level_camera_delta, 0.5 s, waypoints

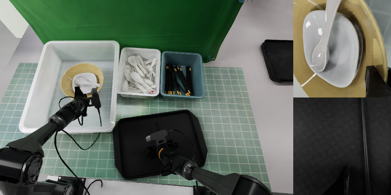R 74 829 139, -12 92 38, 95 -1 32, 69. L -300 770 364, -13 79 60, 18 61 -77, 5. Camera 845, 2 90 44, 100 -2 0

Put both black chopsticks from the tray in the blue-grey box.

R503504499498501499501 L496508494497500502495
